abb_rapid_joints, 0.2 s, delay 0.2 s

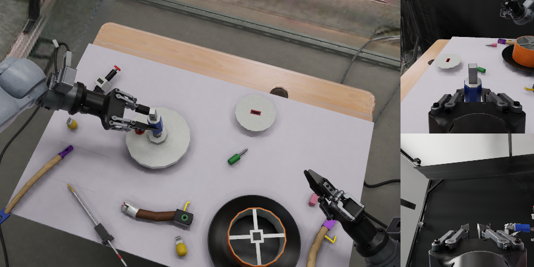R joints -29 43 -52 69 125 -25 -75, 453 -95 208, 40 85 35, 12 33 -94, 16. L joints 14 -30 47 -61 -50 -22 59, 500 254 113, 20 -84 -50, -98 -22 -2, 30. Camera 156 30 983, 37 12 -92, 32 -95 0
T_ROB_R: MoveAbsJ [-29.0,43.0,-51.8,68.7,124.8,-25.2,-75.2], vmax, fine, tool0;
T_ROB_R: g_MoveTo 16.2;
T_ROB_L: MoveAbsJ [13.6,-30.0,46.6,-61.4,-50.3,-21.6,59.1], vmax, fine, tool0;
T_ROB_L: g_MoveTo 30.0;

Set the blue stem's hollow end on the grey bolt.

T_ROB_R: g_MoveTo 16.7;
T_ROB_L: MoveAbsJ [12.9,-33.0,47.0,-56.8,-49.4,-23.0,62.9], vmax, fine, tool0;
T_ROB_L: g_MoveTo 0.0;
